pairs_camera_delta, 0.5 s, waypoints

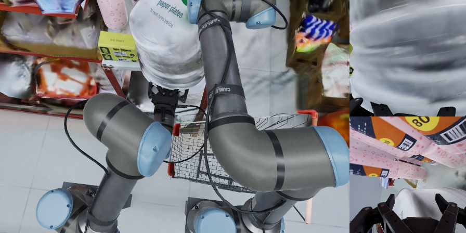R -9 -389 785, -81 -5 59, 59 9 81, 88. L -15 -161 987, 13 -93 34, 99 13 -4, 88. Camera 893, 0 -29 -96

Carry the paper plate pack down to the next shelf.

R: position x=+1 y=-1 z=-2 | L: position x=+0 y=-3 z=-10 rotation rx=+0.0 ry=+0.0 rz=+0.1
